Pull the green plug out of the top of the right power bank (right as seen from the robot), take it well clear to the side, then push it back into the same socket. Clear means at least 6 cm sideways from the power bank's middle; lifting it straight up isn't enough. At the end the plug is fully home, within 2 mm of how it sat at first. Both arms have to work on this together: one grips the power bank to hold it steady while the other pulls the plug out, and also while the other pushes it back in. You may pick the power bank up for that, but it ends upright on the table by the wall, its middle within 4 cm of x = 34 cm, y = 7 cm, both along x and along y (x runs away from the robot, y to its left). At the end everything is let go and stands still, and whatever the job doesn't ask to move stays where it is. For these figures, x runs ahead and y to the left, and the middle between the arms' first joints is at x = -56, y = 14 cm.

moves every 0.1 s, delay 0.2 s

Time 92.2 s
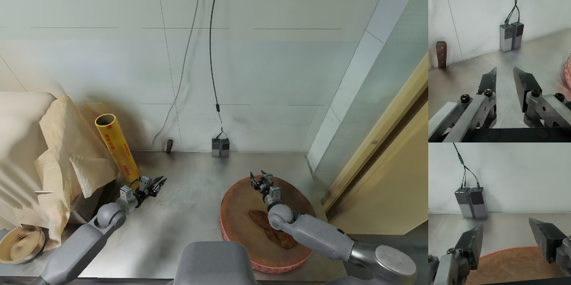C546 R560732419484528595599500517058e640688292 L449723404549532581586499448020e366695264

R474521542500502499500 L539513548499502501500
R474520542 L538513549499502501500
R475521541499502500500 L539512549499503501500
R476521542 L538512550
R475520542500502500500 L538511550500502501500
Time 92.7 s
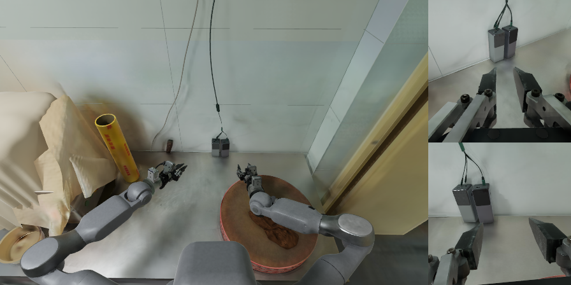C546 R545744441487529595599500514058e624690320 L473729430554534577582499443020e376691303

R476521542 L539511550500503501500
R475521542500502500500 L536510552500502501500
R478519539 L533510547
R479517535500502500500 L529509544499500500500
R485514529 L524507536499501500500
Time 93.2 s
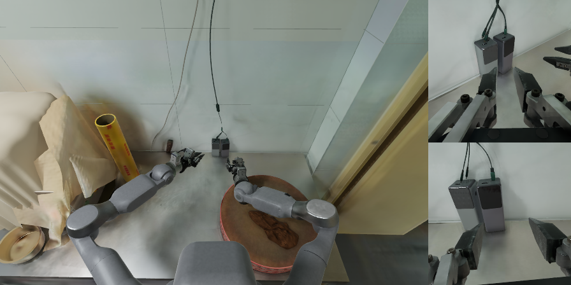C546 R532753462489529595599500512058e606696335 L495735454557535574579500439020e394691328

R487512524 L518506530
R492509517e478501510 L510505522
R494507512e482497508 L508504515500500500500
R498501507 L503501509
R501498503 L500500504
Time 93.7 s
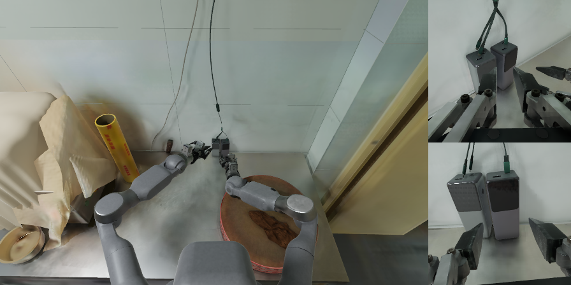C546 R526759472490530595599500510058e594700342 L504737467559536573578500437020e408693339

R501498501
hold
hold
R501504515
R501509527500498500500
R503512528
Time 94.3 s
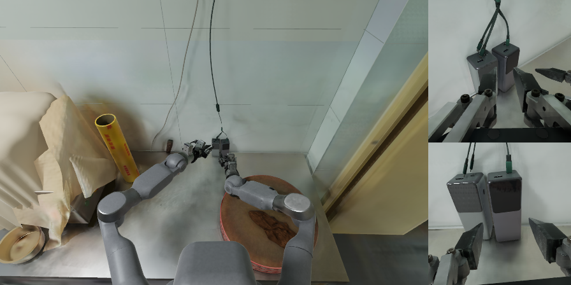C546 R525759475490529595599500511058e590700343 L504738468559536573578500437020e410694340

R504509524
R500506519
R499504516
R500504513
R500503507e491497503
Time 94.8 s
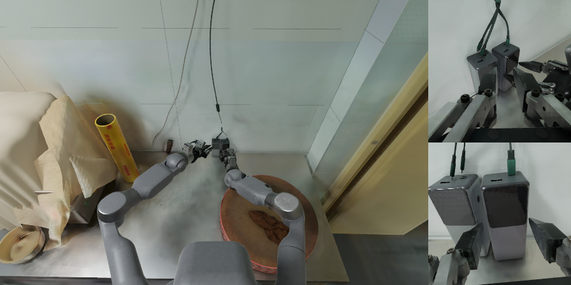C546 R525762485488529595599500512058e583704345 L504738468559536573578500437020e410694340

R499502505e492496503
R499499507
R500498508
R500501507
R499503507
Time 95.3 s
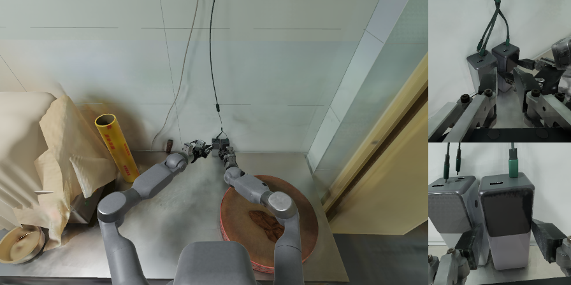C546 R525762490489529595599500512058e578704347 L504738468559536573578500437020e410694340

R499503506
R500502503
R500502500
R499503499
R499503499
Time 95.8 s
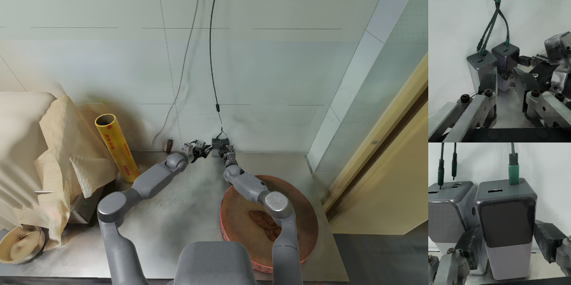C546 R525762492489529595599499512058e575705347 L504738468559536573578500437020e410694340

R499502499
hold
hold
hold
R499500500500499500460
R499500500500499500460
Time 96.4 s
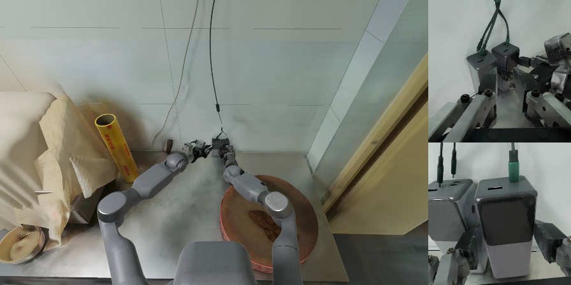C546 R524762492489529595599500512058e575705347 L504738468559536573578500437020e410694340

R500500500500500500460
R501500500500500500460
R501500500500500500460
R501498497 L505501502
R502495495500499500490 L511502504
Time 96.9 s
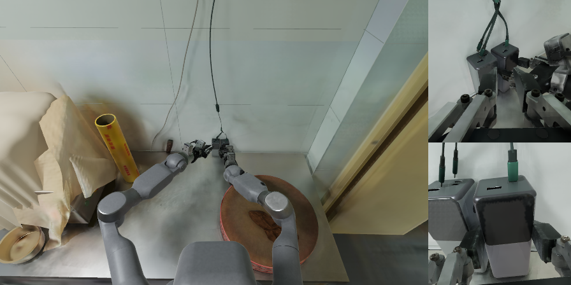C546 R524762492488529595599500512052e576705347 L504738468559536573578500437020e411694340

R503495490 L518503506
R504494487500498500490 L521504509
R504496487 L521505509
R504498488501498500490 L518504509
R503499492 L512503507
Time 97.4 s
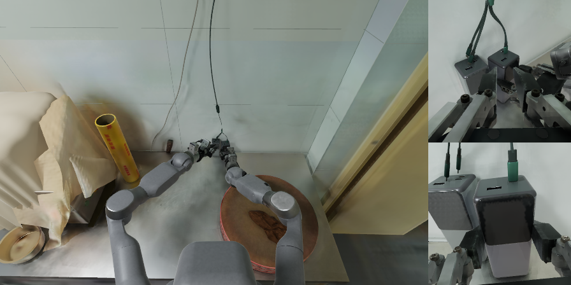C546 R525762487486530594599500514052e581703346 L513739471559536572578500437020e416695343

R502501496 L508502506
R502501498 L503501504
hold
Re498496501
Re498496501
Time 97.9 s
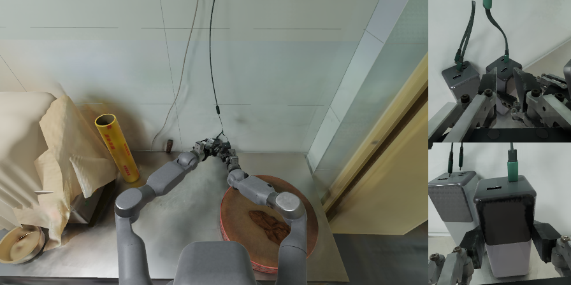C546 R526762484485530594599500516052e585702345 L518740473559536573578500437020e423696346

hold
hold
hold
L509507508
L519513515
L522515517
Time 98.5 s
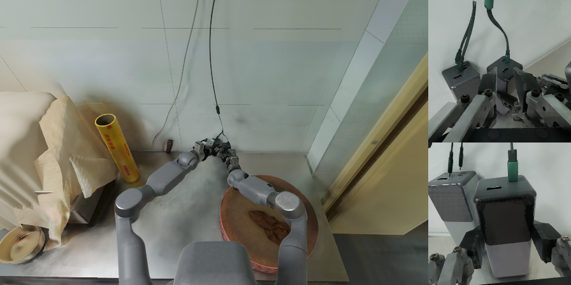C546 R526762484485529594599500516052e584701345 L519741475559536573578500438020e426697346

L514512518
L507509517
L502506510
L502505508
L504504509
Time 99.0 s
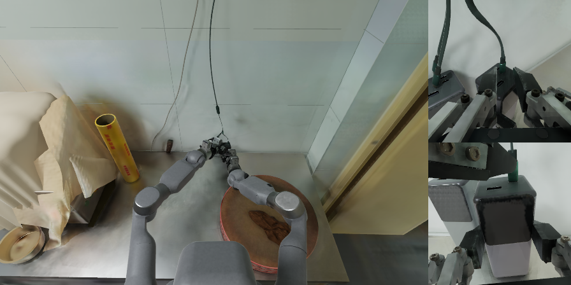C546 R526762484485529594599500516052e584701345 L528746481559536572578499437020e439701350

L507505507
L503504507
L501504506
L502503505
L503503504
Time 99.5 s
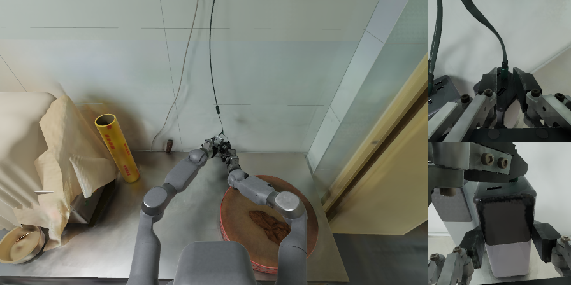C546 R526762484485529594599500516052e584701345 L530747485559536573578499437020e446703350

L502503504
L502503505
L501503503
L500502501
hold
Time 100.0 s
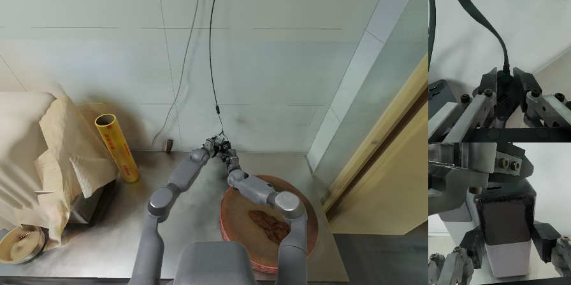C546 R526762484485529594599500516052e584701345 L532748487559536573578499437020e451704351

hold
hold
L499501500500500501480
L499500500500500501480
L499500500500500500488
L500499500500500500493
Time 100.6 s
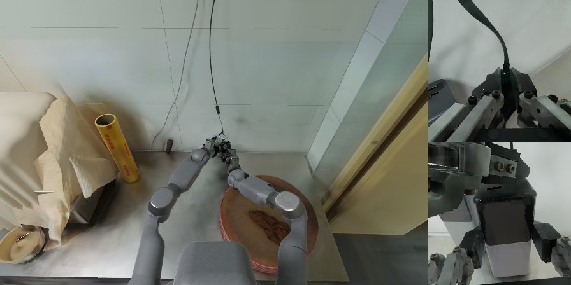C546 R526762484485529594599500516052e584701345 L532749487559536573578500437008e451704351

L500499501500500500493
L500499500500500500493
L499498501
L500496501
L500495501
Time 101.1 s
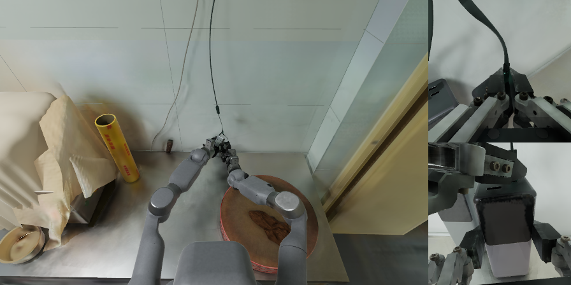C546 R526762484485529594599500516052e584701345 L532749487559536573578500437008e451704351

L500494502
L500492502
L500491502
L500487501
L500483500
L489486498
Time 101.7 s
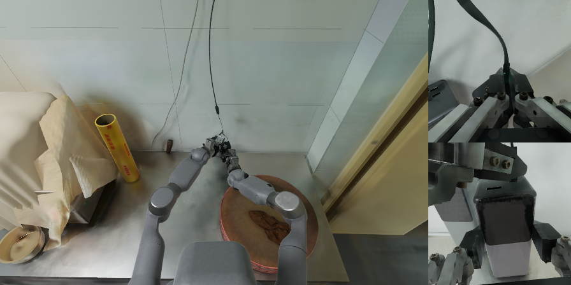C546 R526762484485529594599500516052e584701345 L531747487558537572578500437008e449703350

L479492496
L465495495
L460495493
L467496494
L476497495
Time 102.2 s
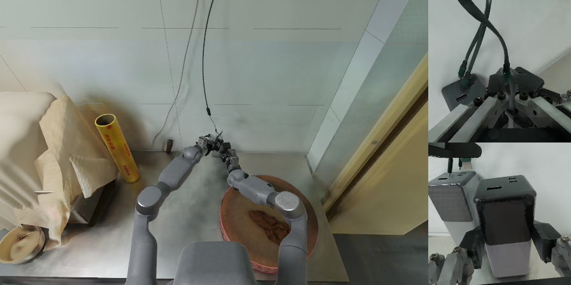C546 R526762484485529594599500516052e584701345 L519743486558536573578500438008e439700350

L492498495
L499498498
L505498499
L503498500
L502498500
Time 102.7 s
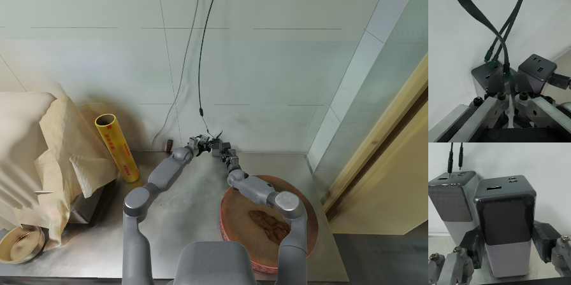C546 R526762484485529594599500516052e584701345 L510743484558536573578500438008e429699348

L502498500
L502498500
L502499500
hold
hold
hold
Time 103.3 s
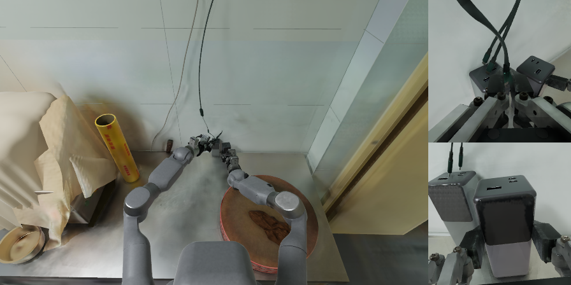C546 R526762484485529594599500516052e584701345 L510743484558536573578500437008e430699348

L509500501
L518500502
L530502503
L534503504
L533505504
L529506505
L518508505
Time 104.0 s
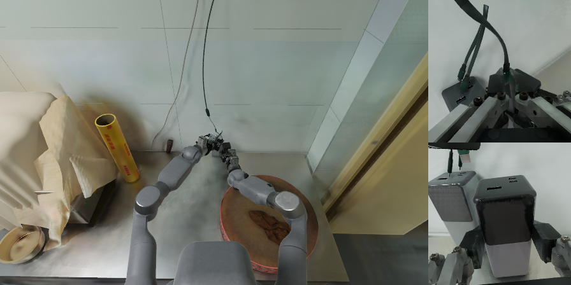C546 R526762484485529594599500516052e584701345 L524742485559536572577500437008e440700350

L512510503
L502507503
L500504501
L498502501
L499502500
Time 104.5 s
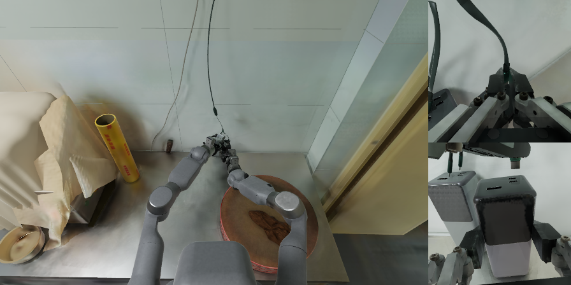C546 R526762484485529594599500516052e584701345 L532744487559536573578500437008e450702351

L500502499
L500502499
hold
hold
hold
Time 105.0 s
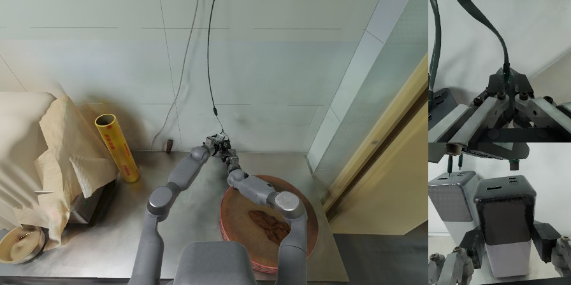C546 R526762484485529594599500516052e584701345 L532745487559536573578500437008e450702351

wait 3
L500505500
L500510500
L500512499
L501511497
L499514497
L499516497
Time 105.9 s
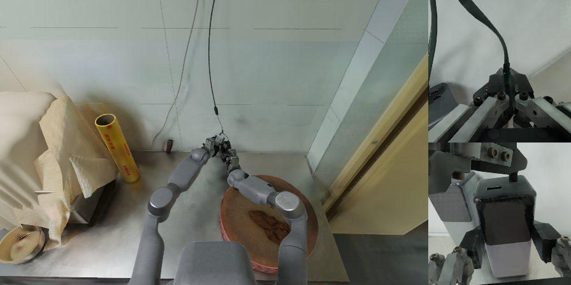C546 R526762484485529594599500516052e584701345 L532748487559535573578499437008e451704351

L499519496
L500519496
L499518496
L499518496498501502493
L499509498498501502493
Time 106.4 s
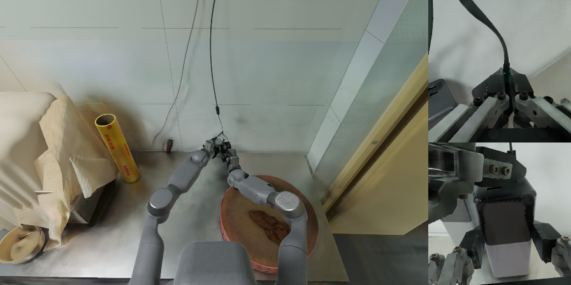C546 R527762484485529594599500516052e584701345 L532749487559533574578500437008e450705350

L499501501498500502493
L499501501498500502493
L499502500
L499502500
L499502500
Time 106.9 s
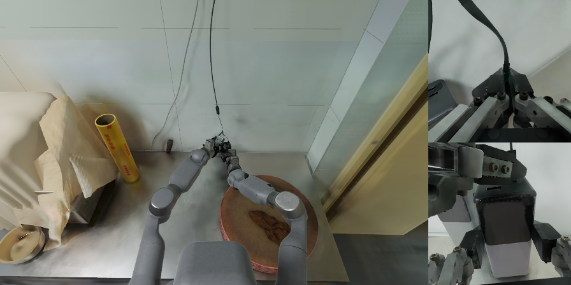C546 R527762484485529594599500516052e584701345 L532749487560535572577499437008e452705350

L499502500
L499502500
L499502500
L499502500
L499502500
R499500500500499500514 L499502500499500501515
R499500500500499500511 L499502500499500501515
R499500500500500500509 L499501500500500500512
R498496501 L500500500500500500505
R498496501
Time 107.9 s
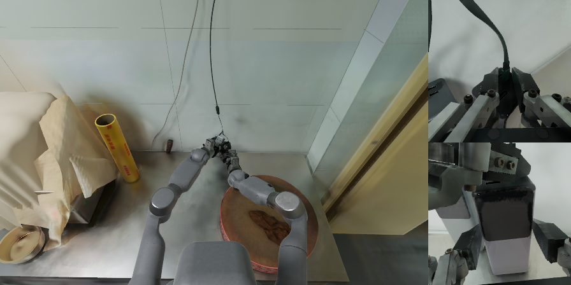C546 R527764484485530594599500516060e585701345 L532749487559536572577500437019e452705350

R498496501
R498497501
R500497492 L493496493
R502497483 L486492485
R505496473 L478486477
R506495468 L478480471
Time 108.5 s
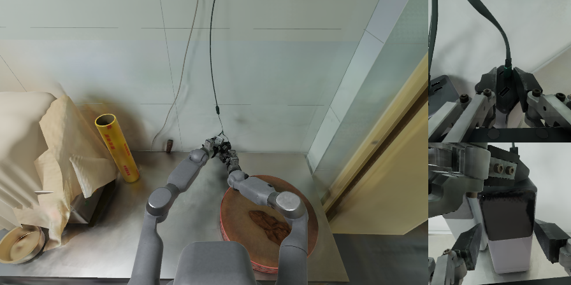C546 R526763482485530594599500516061e586700345 L529749485558537573578500438021e446703350

R504492467 L480476472
R503490469 L482477474
R503491477 L488482480
R503493484 L491485486
R503496492 L499488492
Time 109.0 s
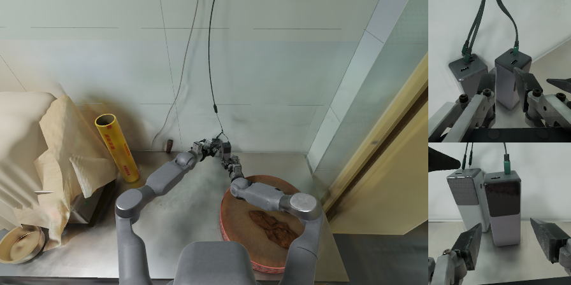C546 R529759468485530594599500516061e597694341 L514743474558537573578500438022e422698345

R502498498 L501491498
L503493500
R502500500 L503494500
R502500500 L503494500
R502500500 L503494500
L503495500
L502496500
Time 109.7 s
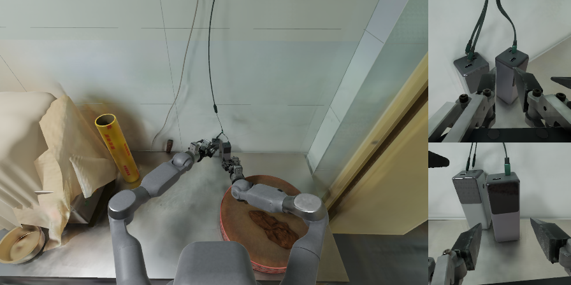C546 R529758464485530594599500516061e600692339 L512740472559537572578500437022e417696344

L501498500
hold
hold
hold
hold
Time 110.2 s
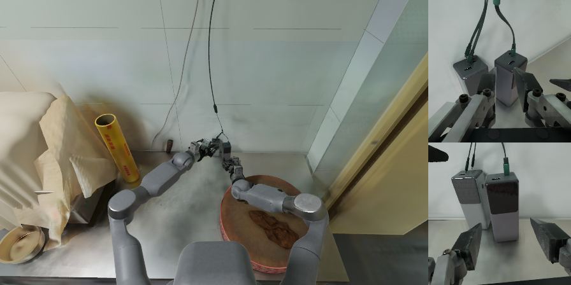C546 R529758464485530594599500516061e600692339 L513740472559536572578500437022e417696344

hold
hold
hold
hold
hold
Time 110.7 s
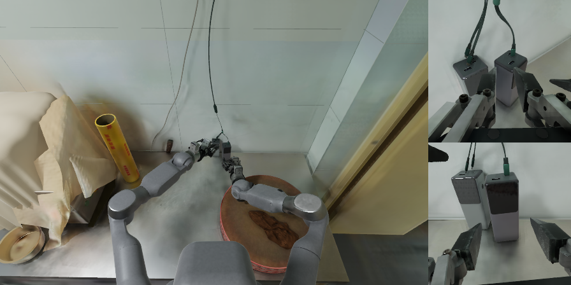C546 R529758464485530594599500516061e600692339 L513740472559536572578500437022e417696344

hold
hold
hold
hold
